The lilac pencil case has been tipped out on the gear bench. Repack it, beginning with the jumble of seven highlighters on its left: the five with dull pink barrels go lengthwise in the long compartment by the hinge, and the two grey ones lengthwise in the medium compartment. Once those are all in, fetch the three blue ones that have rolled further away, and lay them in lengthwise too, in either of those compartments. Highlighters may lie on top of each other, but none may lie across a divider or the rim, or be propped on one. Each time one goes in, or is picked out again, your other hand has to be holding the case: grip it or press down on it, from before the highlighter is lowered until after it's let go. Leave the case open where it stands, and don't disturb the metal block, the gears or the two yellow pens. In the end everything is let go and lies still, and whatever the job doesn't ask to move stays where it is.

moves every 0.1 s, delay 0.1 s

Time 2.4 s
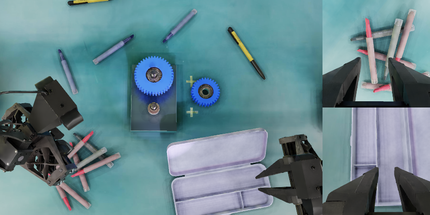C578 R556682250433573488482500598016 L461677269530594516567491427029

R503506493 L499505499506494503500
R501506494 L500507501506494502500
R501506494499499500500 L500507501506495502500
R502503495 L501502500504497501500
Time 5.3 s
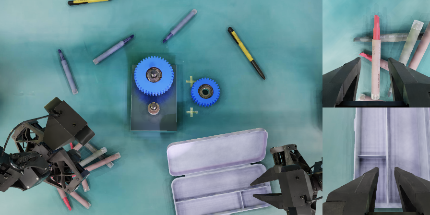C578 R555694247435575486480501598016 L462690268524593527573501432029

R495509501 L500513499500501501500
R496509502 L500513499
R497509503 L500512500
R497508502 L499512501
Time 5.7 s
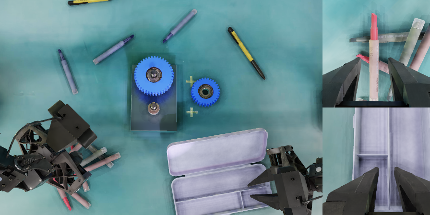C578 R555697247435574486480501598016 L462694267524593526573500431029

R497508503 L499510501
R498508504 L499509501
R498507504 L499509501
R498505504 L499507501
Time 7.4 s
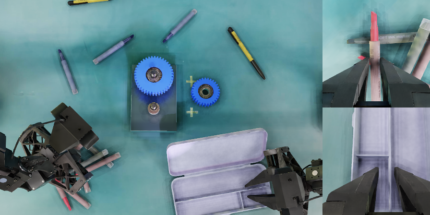C578 R554699246434574486480500598016 L462697267524593527572501431010

R500503504 L499502500500500501491
R500504504 L500501500500500500491
R500503504 L500488501
R500503504 L500475500
R501503504 L501465500
R500503504 L505458498
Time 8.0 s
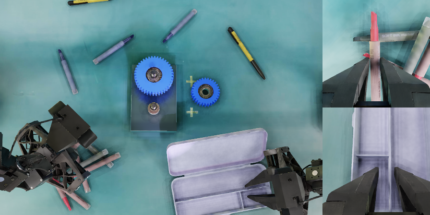C578 R554699246434574486480500598016 L460692268522594528573503431010

R500503504 L505470497
R500503504 L505482497
R500503504 L505490496
R500503504 L506491497
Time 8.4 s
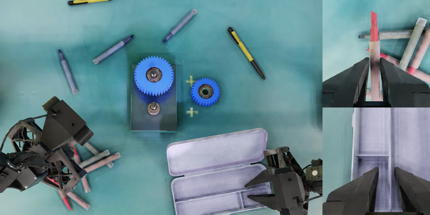C578 R554699246434574486480500598016 L460687268522594528573503432010

R500503504 L506492497
R500503504 L506492497
R500503504 L505493497
R500503504 L503496498
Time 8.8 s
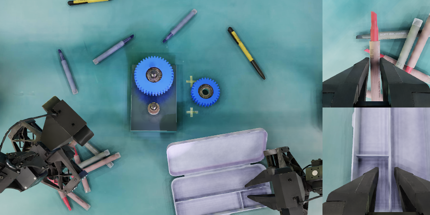C578 R554699246434574486480500598016 L461685267523593527573501431010

R500503504 L501498499
R500503504
R500503503
R500503504
R500503504 L512494493501503501491
R500503504 L523487485501506501491
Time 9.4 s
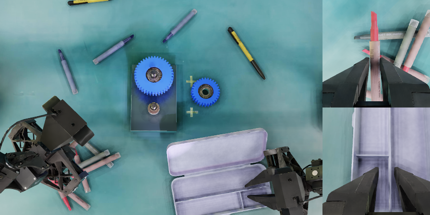C578 R554699246434574486480500598016 L463684267524593526572501430010

R501503504 L521490486502506501491
R500503504 L523496483502506501491
R500503504 L528500480502507502491
R500503504 L533500477502509502491
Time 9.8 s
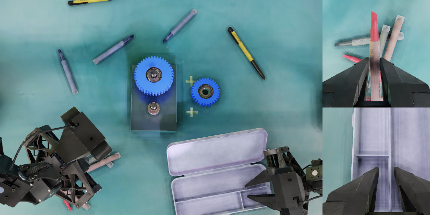C578 R554699246434574486480500598016 L472680261526593526566503425010

R500503504 L522501484501506502491
R500503504 L523501484501506501491
R500503504 L528501481502507501491
R500503504 L534501478502508501491
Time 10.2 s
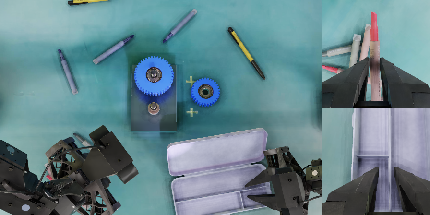C578 R554699246434574486480500598016 L482680255527593525559505419010

R500503504 L523502484502506501491
R500503504 L524501488501506501491
R500503504 L531500488502508501491
R500503504 L537499488502508501491
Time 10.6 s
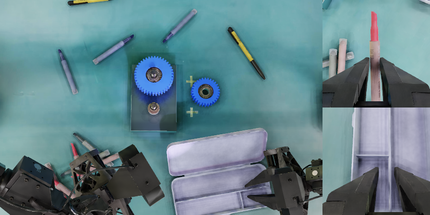C578 R554699246434574486480500598016 L492680249528593525550508414010

R501503504 L540499494502508501491
R500503504 L542499499502508501491
R500503504 L541499503501507501491
R500503504 L541498504501508501491
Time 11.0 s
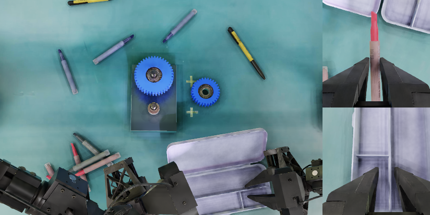C578 R554699246434574486480500598016 L505680247529593524539511409010

R500503504 L542497505501509500491
R500503504 L537497504501507500491
R500503504 L538498506501508500491
R500503504 L537498504501509500491
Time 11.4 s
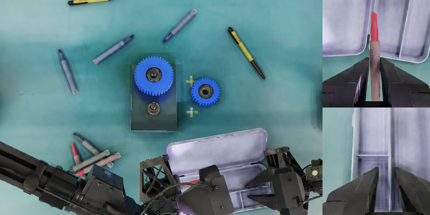C578 R554699246434574486480500598016 L518680248530593522527514405010

R500503504 L531496504501507500491
R500503504 L524502504501505500491
R501504504 L519506501500504499491
R501503504 L516508501500503499491
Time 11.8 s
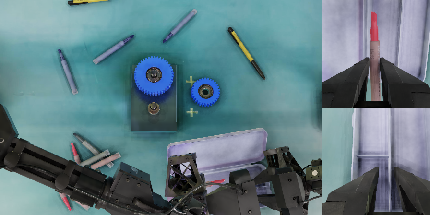C578 R554699246434574486480500598016 L527683248530593522518517403010

R500503504 L514506501499502499491
R500503504 L511502501499502499491
R500503504 L508501502
R500503504 L506501501
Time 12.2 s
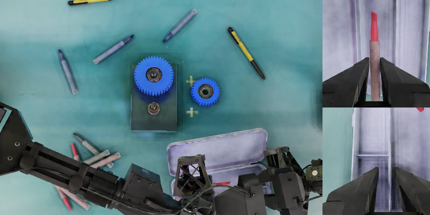C578 R554699246434574486480500598016 L529686248530593521515517403010

R501503504 L504503501
R500503504 L504503501
R500503504 L503504501
R500503504 L502502502
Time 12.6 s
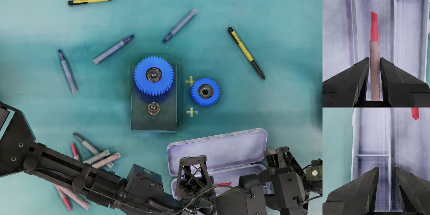C578 R554699246434574486480500598016 L530688247531593520514516402010

R501503504 L501501503
R500503504 L501500503
R500503504 L501499503
R500503504 L501499503
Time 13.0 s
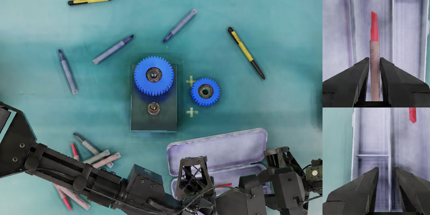C578 R554699246434574486480500598016 L530688247531593520514516402010

R500503504 L501499503
R501504504 L500498503
R500503504 L501498502
R500503504 L500498501
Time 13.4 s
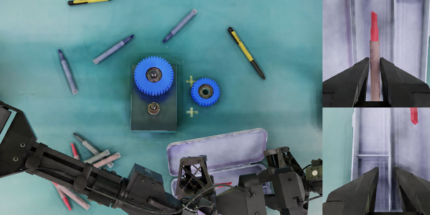C578 R554699246434574486480500598016 L530689248531593520515516402010

R500503504 L500497500
R500503504 L500497500
R500503504 L501496500
R500503504 L500497500
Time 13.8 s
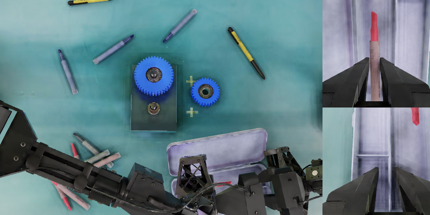C578 R554699246434574486480500598016 L530689248531593520515516402010

R500503504 L501497500
R500503504 L501496500
R500503504 L500497499
R500503504 L501496500
R500503504 L500497500
R500503504 L500497500
R500503504
R500503504
R500503504
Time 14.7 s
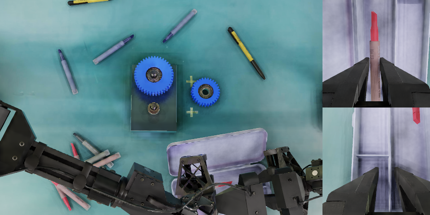C578 R554699246434574486480500598016 L531688248531593520515516402010

R500504504
R500503504 L501508501
R500503504 L502514501
R500503504 L503517502
R500503504 L501521501
R500503504 L501522502
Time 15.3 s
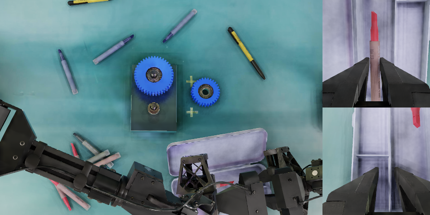C578 R554699246434574486480500598016 L532689248533592519516515402010

R500503504 L499524502
R500503504 L498524500
R500503504 L498524501
R500503504 L498524501
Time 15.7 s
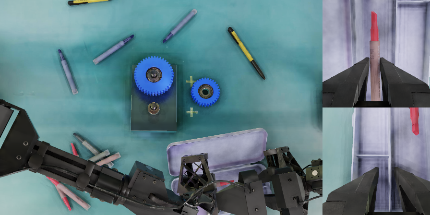C578 R554699246434574486480500598016 L532692249534592519516515402010

R500503504 L498523500
R500503504 L498519501
R500503504 L498516500
R500503504 L498515501
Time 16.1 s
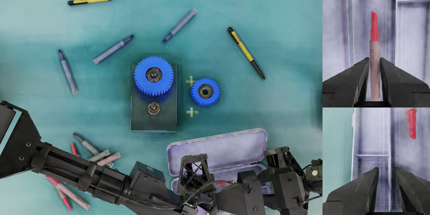C578 R554699246434574486480500598016 L532694249533592519516515402010

R501504504 L498515501
R500503504 L498514501
R500503504 L498511500
R501503504 L499506500
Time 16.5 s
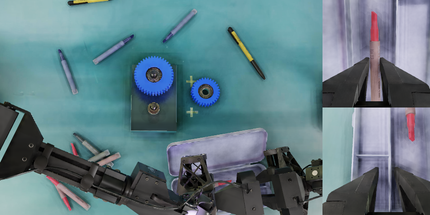C578 R554699246434574486480500598016 L532697249532593520516516402010

R500503504 L499504500
R500503504
R500504504
R500503504
R500503504
R500503504
R501504504
R501504504
R500503504
R500503504
R500503504
R500503504 L500500499500500500514
R500503504 L500500500500500500507
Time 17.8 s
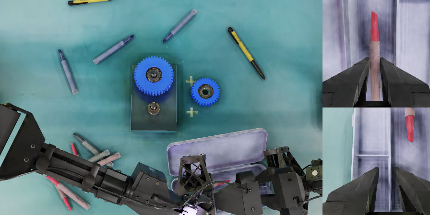C578 R554699246434574486480500598016 L531698249531593520515516402012

R500503504
R500503504
R500503504
R500503503
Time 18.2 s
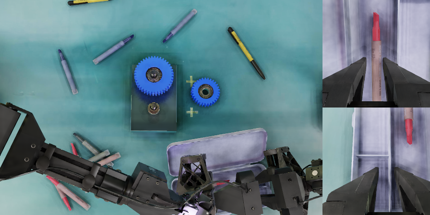C578 R554699246434574486480500598016 L532698249531593520516516403017

R500503504
R500503504 L499481499
R501504504 L498464500500499499500
R500503504 L487455501499497498500
R500503504 L480447501497496495500
R500503504 L469461502496495495500
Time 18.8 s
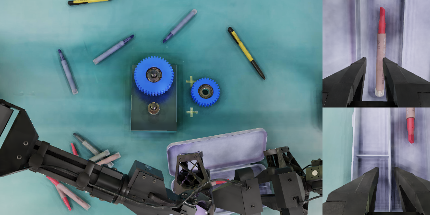C578 R554699246434574486480500598016 L527689250530593521520516403017

R500503504 L464477502496495496500
R500503504 L461486503497495496500
R500503504 L459488504497495496500
R500503504 L472489503498497497500
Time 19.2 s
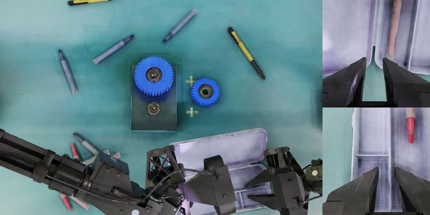C578 R554699246434574486480500598016 L514684252532593520528511405017

R500503504 L471492504498498498500
R500503504 L466492505498497497500
R500503504 L469492504498497497500
R500503504 L467493502498498497500
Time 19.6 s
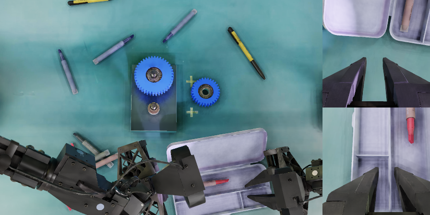C578 R554699246434574486480500598016 L503683253533592519533508406017

R500503504 L463494504498497498500
R500503504 L463495505498497498500
R500503504 L462495505499497498500
R500503504 L459497506499497499500
